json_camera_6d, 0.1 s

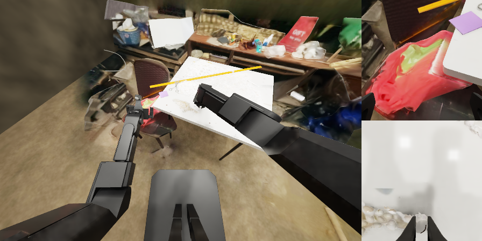R 137 -93 694, 4 41 91, 93 33 -19, 11. L -238 -78 638, -8 -45 89, 99 9 13, 99. Base. Camera 594, 0 -50 -86
{"right": {"position": [0.137, -0.093, 0.694], "rotation": [0.374, -0.852, 0.367, 0.926, 0.326, -0.188], "gripper": 0.011}, "left": {"position": [-0.238, -0.078, 0.638], "rotation": [0.138, -0.887, -0.441, 0.987, 0.087, 0.135], "gripper": 0.099}, "base": [0.000, 0.000, 0.000]}

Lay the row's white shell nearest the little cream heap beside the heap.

{"right": {"position": [0.143, -0.095, 0.707], "rotation": [0.380, -0.860, 0.339, 0.923, 0.330, -0.196], "gripper": 0.000}, "left": {"position": [-0.238, -0.078, 0.638], "rotation": [0.138, -0.887, -0.440, 0.987, 0.087, 0.135], "gripper": 0.099}, "base": [0.000, 0.000, 0.001]}
